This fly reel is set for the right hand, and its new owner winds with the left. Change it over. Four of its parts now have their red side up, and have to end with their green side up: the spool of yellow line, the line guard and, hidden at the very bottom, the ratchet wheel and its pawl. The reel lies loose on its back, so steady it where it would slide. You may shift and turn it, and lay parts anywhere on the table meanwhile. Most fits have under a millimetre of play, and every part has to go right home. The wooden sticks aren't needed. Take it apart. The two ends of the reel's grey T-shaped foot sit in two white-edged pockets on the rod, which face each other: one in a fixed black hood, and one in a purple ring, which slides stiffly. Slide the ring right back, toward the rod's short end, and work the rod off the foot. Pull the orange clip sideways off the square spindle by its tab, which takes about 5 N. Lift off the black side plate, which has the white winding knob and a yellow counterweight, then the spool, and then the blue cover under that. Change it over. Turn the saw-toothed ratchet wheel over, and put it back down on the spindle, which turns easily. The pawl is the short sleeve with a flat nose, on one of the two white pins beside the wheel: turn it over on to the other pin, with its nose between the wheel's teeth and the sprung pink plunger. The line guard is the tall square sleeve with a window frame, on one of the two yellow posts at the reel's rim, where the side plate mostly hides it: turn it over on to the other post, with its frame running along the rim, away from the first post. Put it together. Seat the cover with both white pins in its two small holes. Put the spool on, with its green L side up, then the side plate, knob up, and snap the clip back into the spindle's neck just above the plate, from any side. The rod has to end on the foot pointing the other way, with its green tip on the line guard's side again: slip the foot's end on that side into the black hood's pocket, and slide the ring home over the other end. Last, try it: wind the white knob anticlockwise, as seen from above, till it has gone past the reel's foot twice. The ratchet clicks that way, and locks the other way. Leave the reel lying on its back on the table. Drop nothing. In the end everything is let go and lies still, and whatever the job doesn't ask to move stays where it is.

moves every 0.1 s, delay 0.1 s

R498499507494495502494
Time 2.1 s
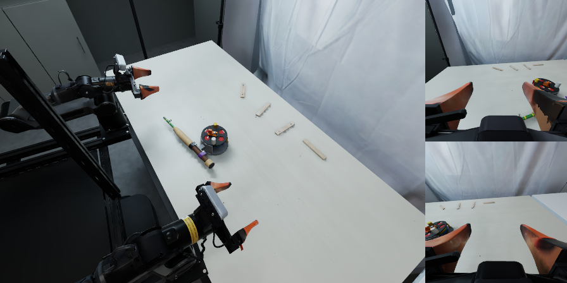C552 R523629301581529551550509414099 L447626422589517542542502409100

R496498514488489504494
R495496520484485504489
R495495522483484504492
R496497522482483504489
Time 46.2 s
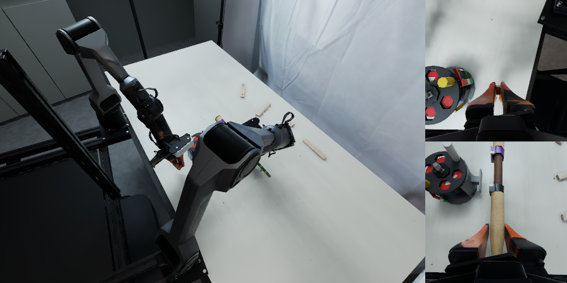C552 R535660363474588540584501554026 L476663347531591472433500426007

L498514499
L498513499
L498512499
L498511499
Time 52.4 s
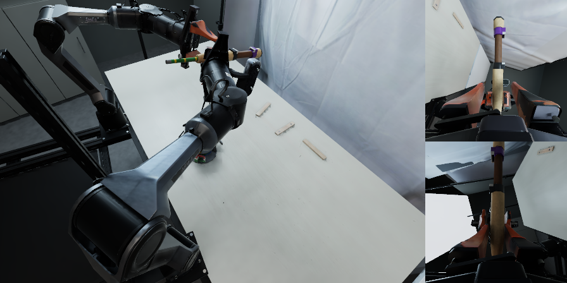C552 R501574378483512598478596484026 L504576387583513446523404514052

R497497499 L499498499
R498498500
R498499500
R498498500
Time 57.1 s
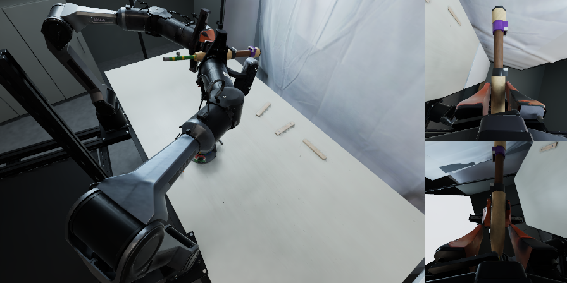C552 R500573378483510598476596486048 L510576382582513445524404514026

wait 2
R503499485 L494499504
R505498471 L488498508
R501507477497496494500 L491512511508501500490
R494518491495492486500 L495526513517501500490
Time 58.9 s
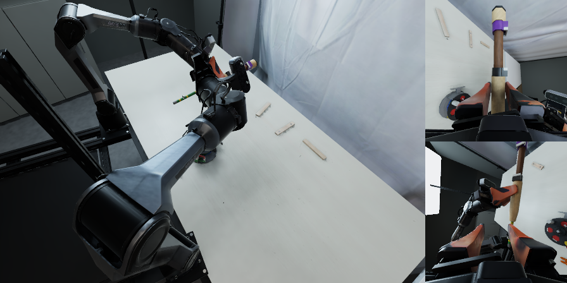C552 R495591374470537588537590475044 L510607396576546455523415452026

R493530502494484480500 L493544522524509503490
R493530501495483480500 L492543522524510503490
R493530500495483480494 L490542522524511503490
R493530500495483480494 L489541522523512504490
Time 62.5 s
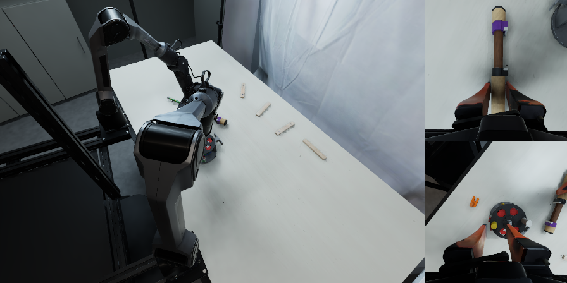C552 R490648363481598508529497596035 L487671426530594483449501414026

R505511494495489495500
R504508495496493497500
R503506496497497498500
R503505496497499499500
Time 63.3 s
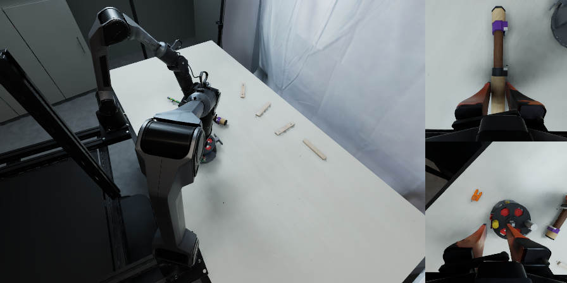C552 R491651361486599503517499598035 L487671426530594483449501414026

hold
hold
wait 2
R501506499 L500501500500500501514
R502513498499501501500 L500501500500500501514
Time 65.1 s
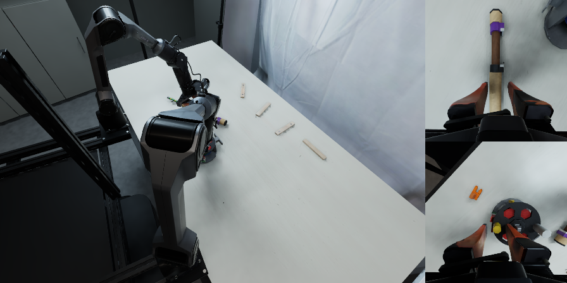C552 R492657361486599500516502599035 L484667425527595483449499414038

R501503500 L507488502501500497500
R501502500 L508488502501500496500
R500502499 L506490501501500497500
L504494500
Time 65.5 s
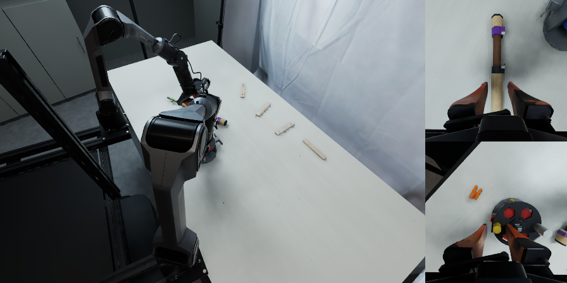C552 R492658361486599501517502599035 L486665426528594484449500414038

L502498500
hold
hold
R500499500501499500466
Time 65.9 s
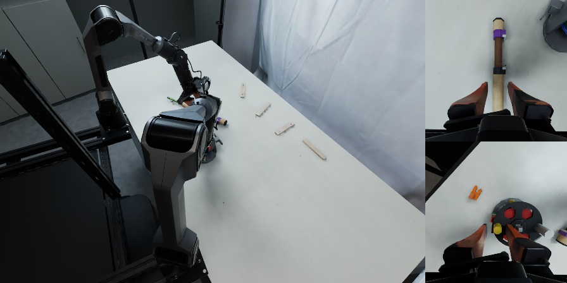C552 R492658360485599501518502598035 L486664426529594484449501414038

R500499500501500500466
R500499500501500500482
R500499500501500500486
R500499500500500500486
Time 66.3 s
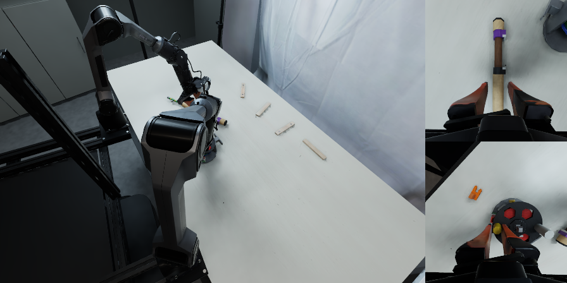C552 R492658360485599501517501598015 L486664426529594484449501414038

R500499500500500500486
R500492501
R500486502501500499490
R500480501
R500476500
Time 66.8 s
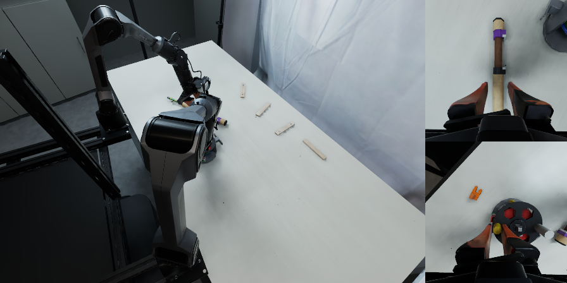C552 R492657360485599502517501599015 L486664426529594484449501414038

R500482500
R501489500
R501494501
R501494501
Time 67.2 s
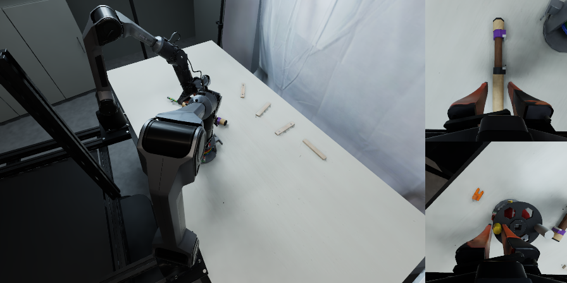C552 R492653360485599502517500599015 L486664426529594484449501414038

R501494502
R501495502
R501496501
R501497500
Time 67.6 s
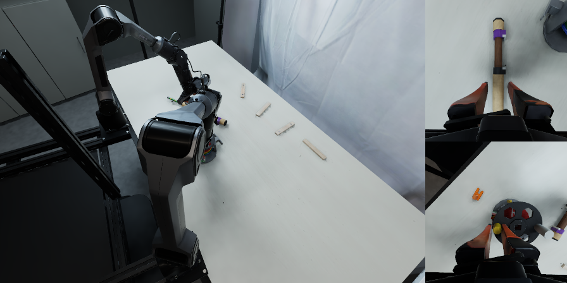C552 R492652360485599502517500598015 L486664426529594484449501414038

R500498500
hold
hold
hold
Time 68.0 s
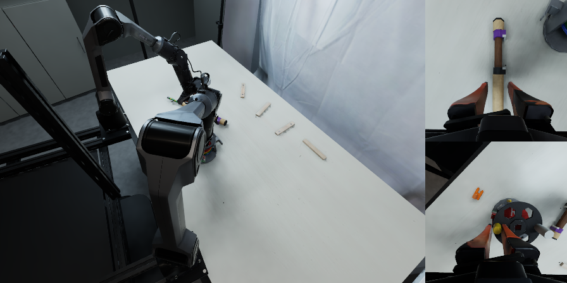C552 R492651360486599502517500599015 L486664426529594484449501414038

hold
R505490500502505500490
R510479501504511499490
R517484500503518499490
R522493500501523499490
R525504499499525500490
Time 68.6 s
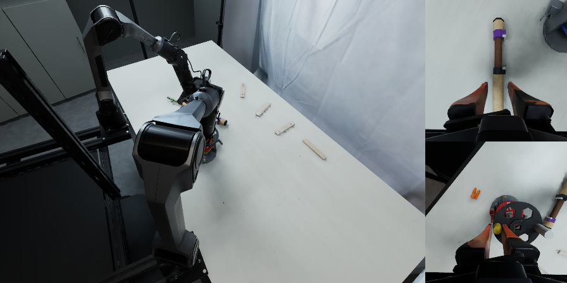C552 R495647361487599507529497596015 L486664426529594484449501414038

R526508499499526500490
R527510499499526499490
R526513498499527499490
R526515497498527500490
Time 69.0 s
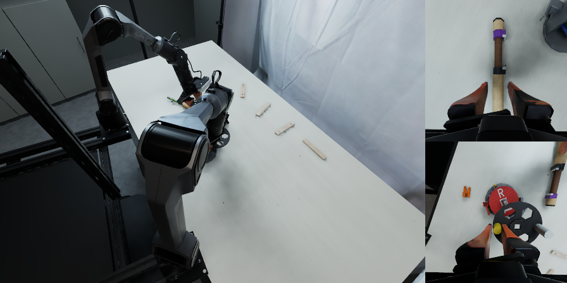C552 R502647360490599509555498584015 L486664426529594484449501414038

R526517495498527500490
R526517494498526500490
R526517494498526500490
R526517493498526501490
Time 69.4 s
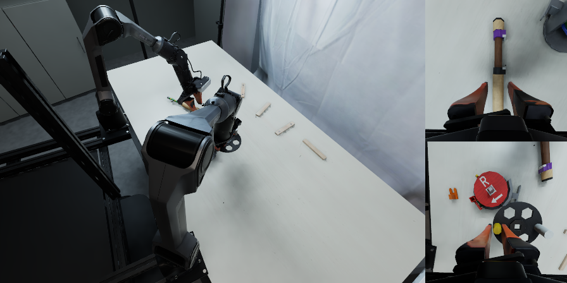C552 R510649359493599511577498564015 L486664426529594484449501414038

R525517493498526501490
R525517492499527501490
R525516491499527500490
R525516490499526500490
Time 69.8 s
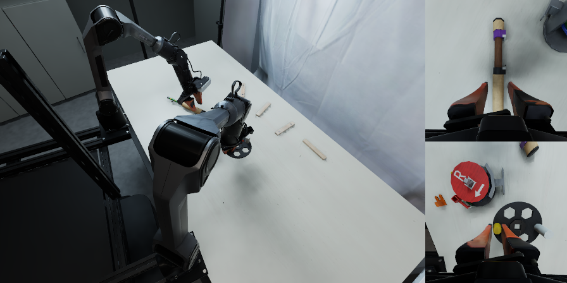C552 R517652357496599511592499540015 L486664426529594484449501414038

R525516490499526500490
R525517490499526501490
R525517489499526501490
R524516488499526501490
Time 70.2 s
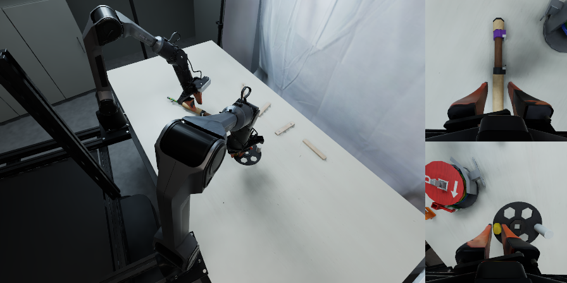C552 R525655355499599511599499512015 L486664426529594484449501414038

R524516487500526500490
R523516487500526500490
R523517486500527500490
R523516486500527501490
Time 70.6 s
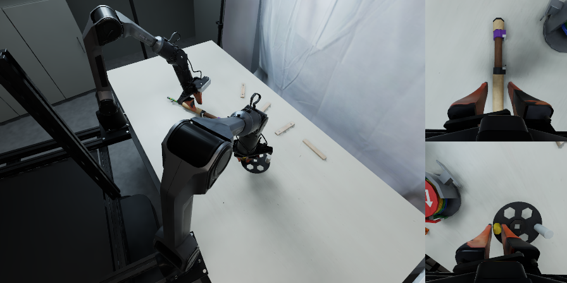C552 R532657352503599511598499483015 L486664426529594484449501414038

R523516485500526501490
R522516484500526501490
R522516484501526500490
R521516483501526500490
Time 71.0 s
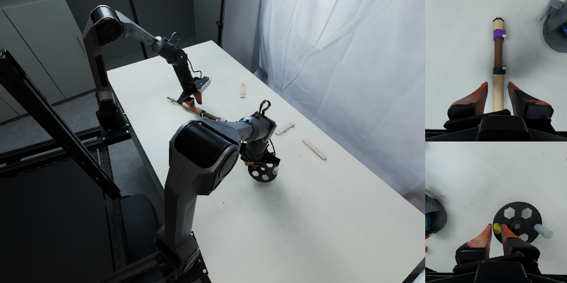C552 R539660348505599511589500455015 L486664426529594484449501414038

R521516483501526500490
R520516482501526501490
R519515483501524501490
R514513487500518501490
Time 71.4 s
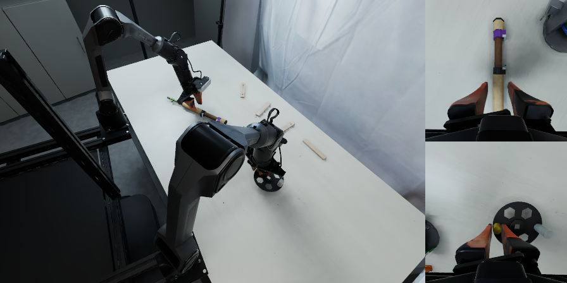C552 R545663343509599510573501431015 L486664426529594484449501414038

R509516491500511500490
R505518493500506500490
R504519494500504500490
R503518494499504501490
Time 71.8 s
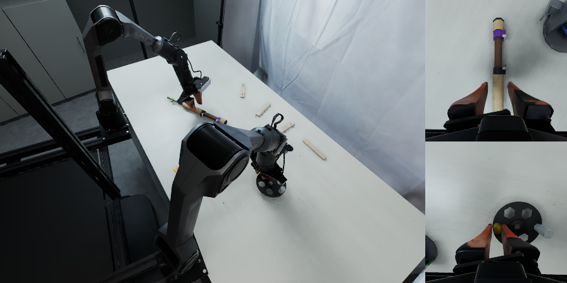C552 R548665341510599510563502422015 L486664426529594484449501414038

R503517495499503501490
R503516495499503500490
R504516495500503500490
R503514495
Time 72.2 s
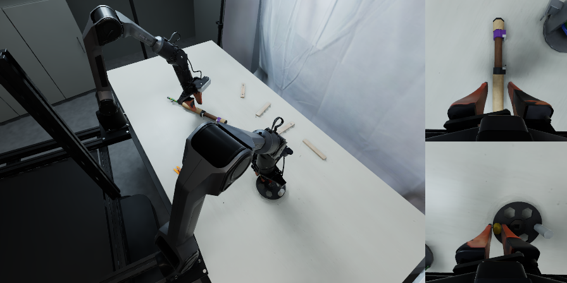C552 R548668341510599510561502421015 L486664426529594484449501414038

R502512495
R501510495
R500509496
R500508496
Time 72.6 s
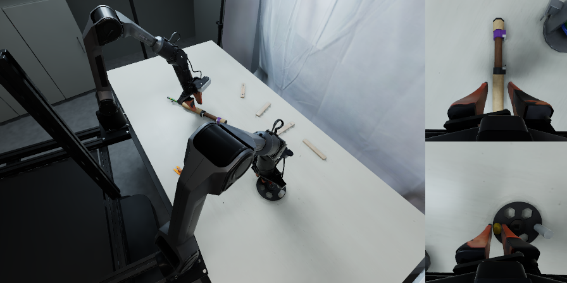C552 R549670340510599510561502420015 L486664426529594484449501414038

R500508496
R501506497
R501504498
hold
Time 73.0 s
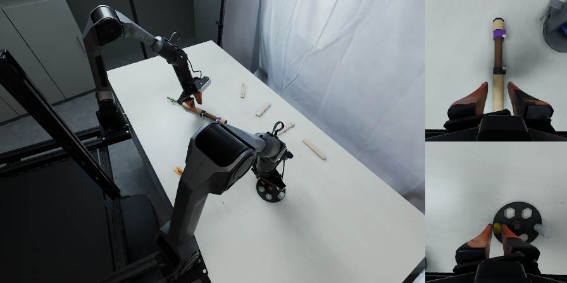C552 R549671340510599509560501420015 L486664426529594484449501414038

hold
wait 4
R499501499499500500514
R499501499499500500514
R499501499500500500511
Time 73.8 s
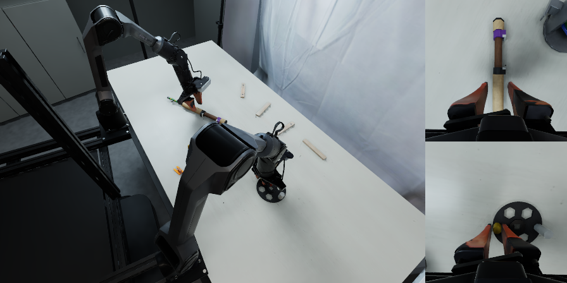C552 R549672339510599509560501420021 L486664426529594484449501414038

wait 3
R500485500
R500471500
R497451502
R496437506
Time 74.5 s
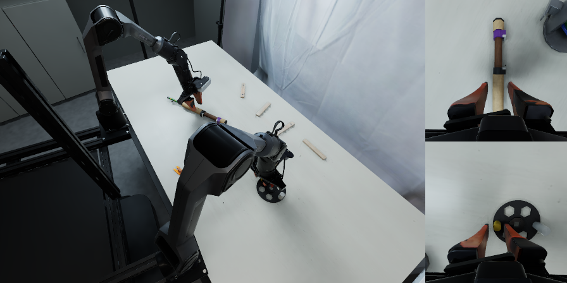C552 R549668339510599509559502420027 L486664426529594484449501414038

R488447516500496499521
R478463525500494499521
R471477530500492499510
R468484532500492499520
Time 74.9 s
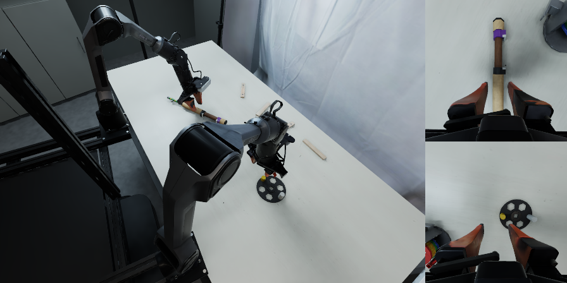C552 R544655344509599509562501422047 L486664426529594484449501414038

R467487531501492499519
R467489531501492498509
R466490529501493498520
R465491528501493498519
